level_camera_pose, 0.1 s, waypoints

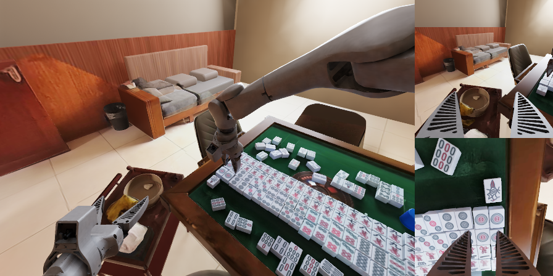R 107 542 530, 17 97 19, -67 -3 75, 53. L -244 442 293, -3 37 93, 100 2 2, 119. Base. Camera 583, 0 59 81, 100 0 0
R527635382517597519433497575053 L439611323497537593600502502119 B500500500

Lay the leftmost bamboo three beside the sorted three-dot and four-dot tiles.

R535635387518596520435497576053 L439611323497537593600502502118 B500500499
